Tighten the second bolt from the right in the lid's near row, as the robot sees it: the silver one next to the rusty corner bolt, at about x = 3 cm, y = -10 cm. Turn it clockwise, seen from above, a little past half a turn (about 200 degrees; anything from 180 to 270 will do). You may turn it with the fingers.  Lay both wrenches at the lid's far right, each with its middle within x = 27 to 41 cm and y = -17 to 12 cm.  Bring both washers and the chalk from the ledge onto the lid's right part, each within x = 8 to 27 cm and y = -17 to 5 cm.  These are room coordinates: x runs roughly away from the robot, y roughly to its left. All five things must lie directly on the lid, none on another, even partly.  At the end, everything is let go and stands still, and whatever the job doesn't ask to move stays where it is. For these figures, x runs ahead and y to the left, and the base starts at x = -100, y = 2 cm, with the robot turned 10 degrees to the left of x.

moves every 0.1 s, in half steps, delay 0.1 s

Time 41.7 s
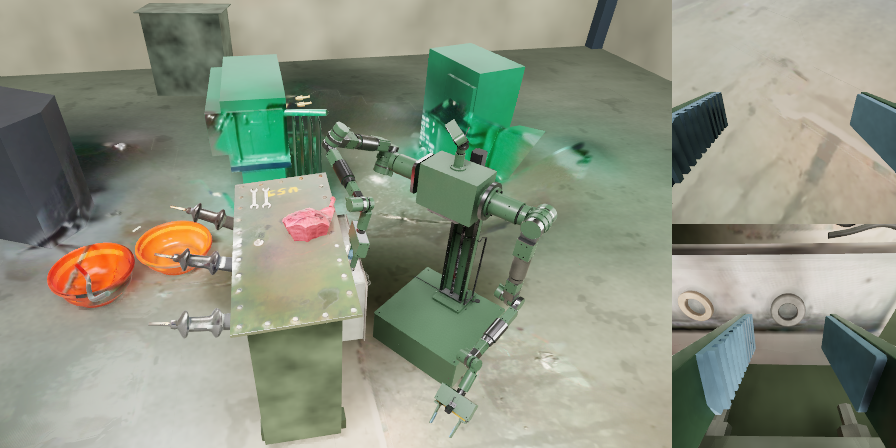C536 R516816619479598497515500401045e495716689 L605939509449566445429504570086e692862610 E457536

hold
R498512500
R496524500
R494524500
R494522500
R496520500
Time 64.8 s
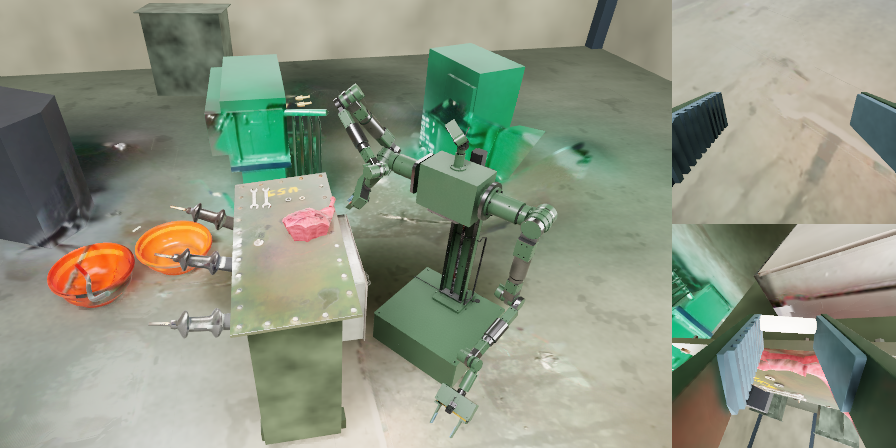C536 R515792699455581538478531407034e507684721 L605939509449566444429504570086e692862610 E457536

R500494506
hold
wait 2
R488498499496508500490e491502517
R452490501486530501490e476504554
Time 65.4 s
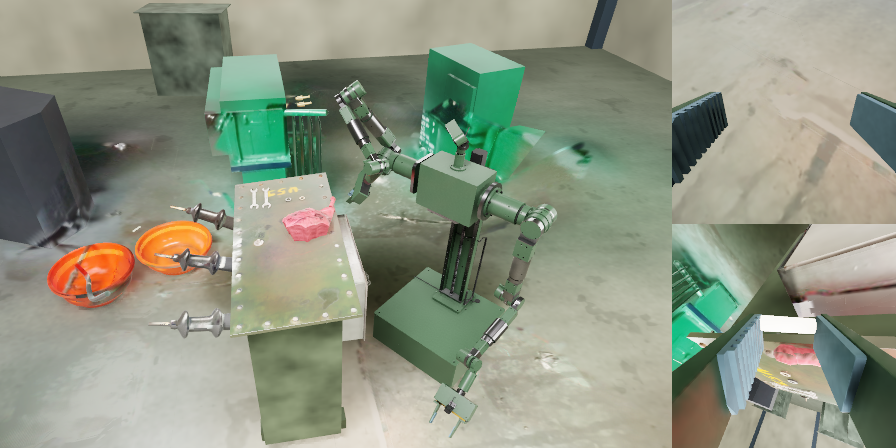C536 R514791700455581538476530408034e506683730 L604939509449566445429504570086e692862609 E457536

R405482507474556502490e459510601
R366478529468576502490e450522639
R339484561466588500490e451538661
R331500598468592500490e456554667
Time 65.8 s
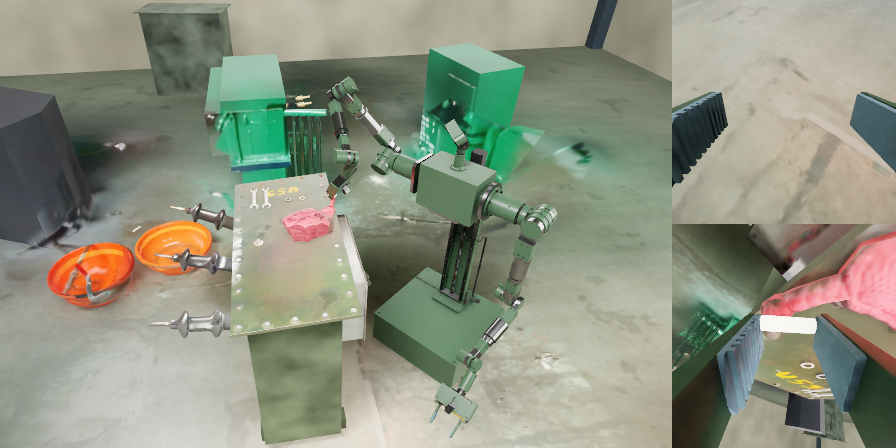C536 R487787706475589538431511429034e498688752 L605939509449566444429504570086e692862610 E457536

R345520627474590498490e467566660
R376536634480580495490e476572637
R415542616486560493490e484564605
R454532577492536495490e494542562
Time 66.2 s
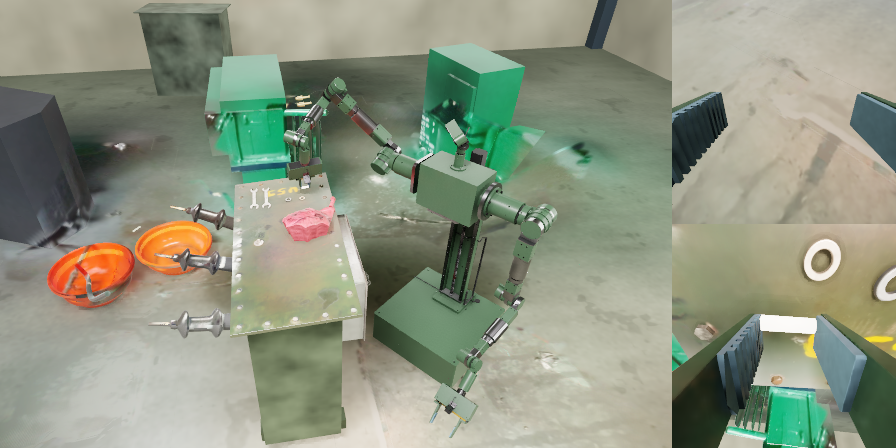C536 R459794733499595532402506479034e492699779 L605939509449566444429504570086e692862610 E457536

R484514529498514498490e498516524
R498502504
hold
hold
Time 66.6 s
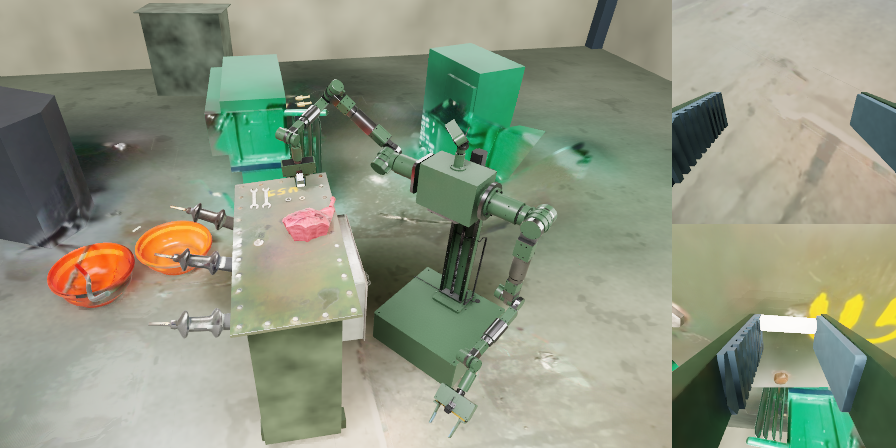C536 R458795737502595531401507485034e492703786 L604939509449566445429504570086e692862609 E457536

hold
R500512500
R502522500
R502522500
R500520500
R500514500
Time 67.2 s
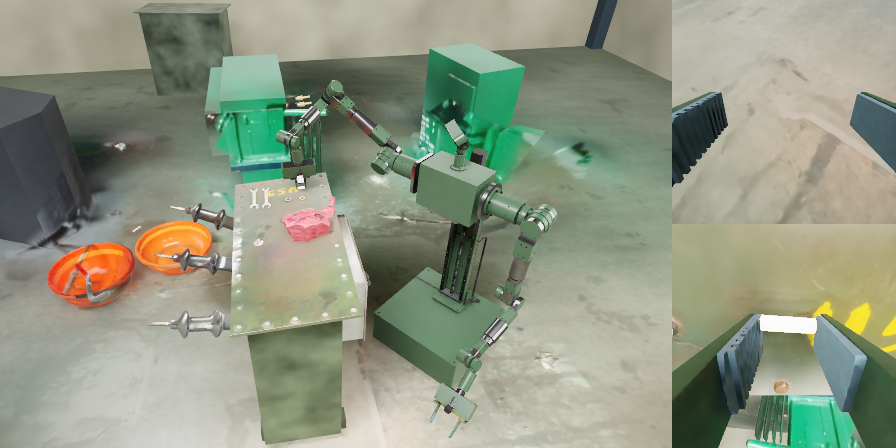C536 R458799737502595531401507485034e491704785 L604939509449566445429504570086e692862609 E457536

R502512500
R502512500
R500506500498500500514
R498502500498500502514
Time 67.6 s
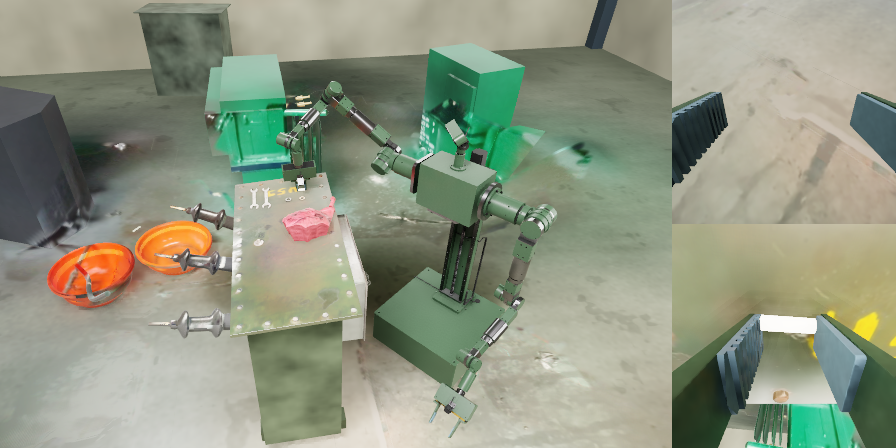C536 R458801736502595530401507485038e490705785 L604939509449566445429504570086e692862609 E457536

R500500500500500502508
hold
hold
hold
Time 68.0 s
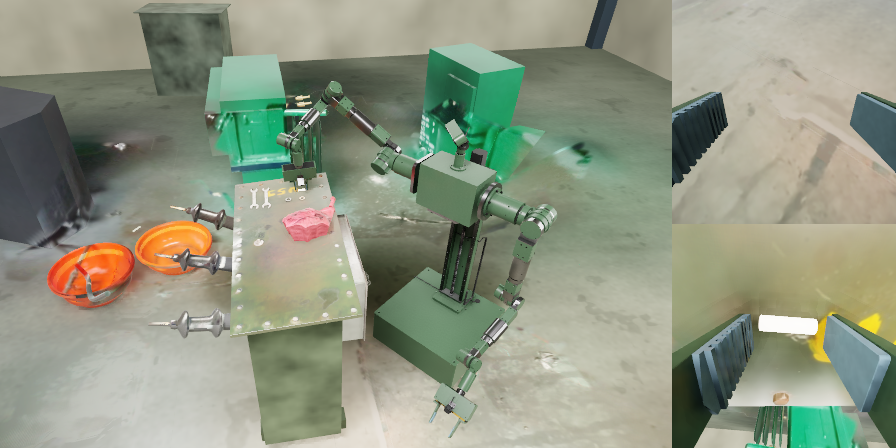C536 R458802737502595530401506485047e490705786 L604939509449566445429504570086e692862609 E457536

hold
R498488500
R498478500
R498474500
R498472500
R498476498
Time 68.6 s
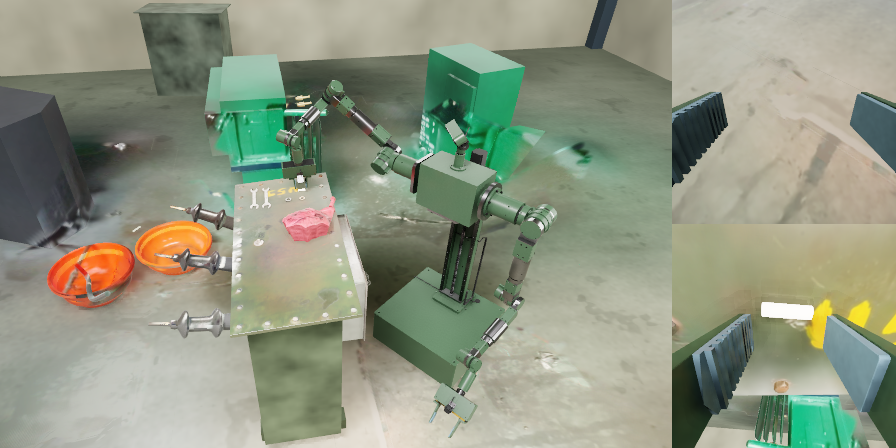C536 R458797737502595531401506486047e491704786 L604939509449566445429504570086e692862609 E457536

R500488498
hold
hold
hold
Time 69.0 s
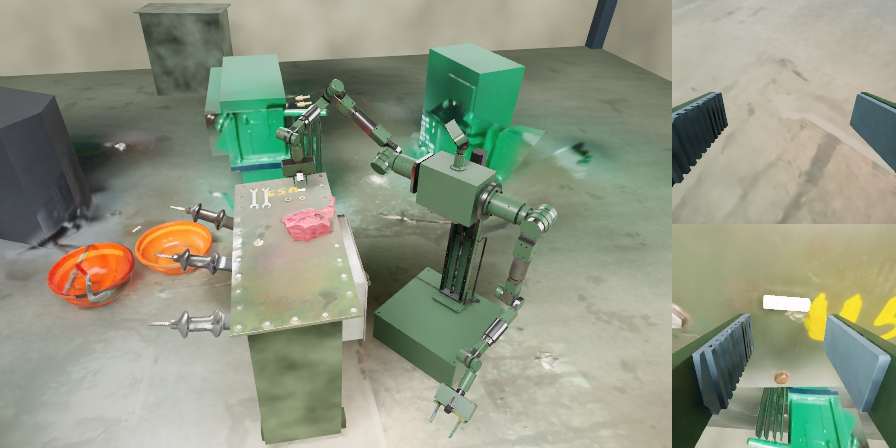C536 R458795737501595531401506486047e493705789 L604939509449566445429504570086e692862609 E457536

R512498507496494496500e505510520
R541490521487482489500e517536571
R574484529473468484500e530574620
R590488527465454483500e532612639
R589494515465448489500e523636620
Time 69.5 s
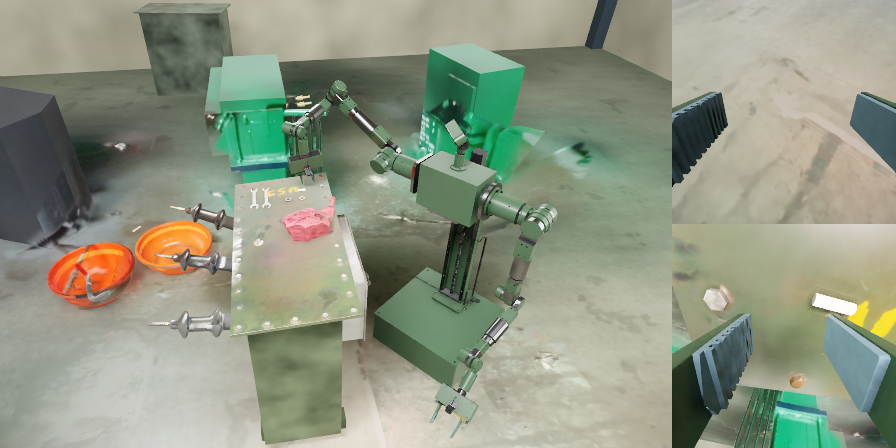C536 R472792741506599516409512460047e496717804 L605939509449566444428504570086e692862610 E457536

R574500505468452496500e512628583
R544502499480468499500e505586544
R514500497492490499500e499534514
hold
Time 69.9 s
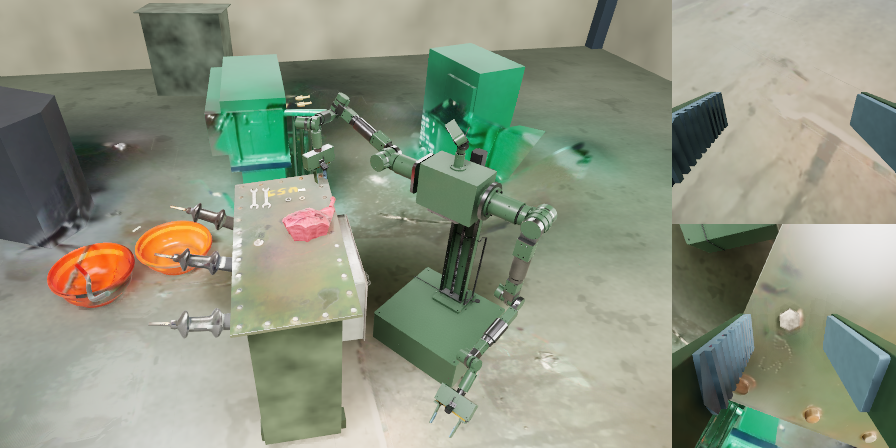C536 R482792743507600502422507438047e499736819 L604939509449566445429504570086e692862609 E457536

hold
hold
hold
R500512500500496500485
R500524500500492500485
